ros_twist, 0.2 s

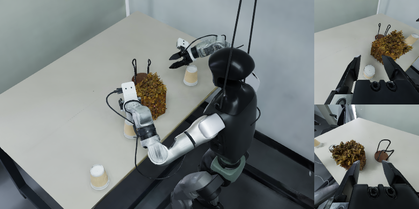R 355 -115 203, 67 54 -50, 62 -78 0, 50. L 345 171 210, 71 -50 -49, -57 -82 1, 50. Camera -321 786 1145, 44 -52 -73, -76 -65 0

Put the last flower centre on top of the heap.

right_twist: {linear: {x: -0.020, y: -0.060, z: 0.004}, angular: {x: 0.02, y: 0.02, z: -0.08}}
right_gripper: {position: 0.050}
left_twist: {linear: {x: 0.000, y: 0.000, z: 0.000}, angular: {x: 0.00, y: 0.00, z: 0.00}}
left_gripper: {position: 0.050}
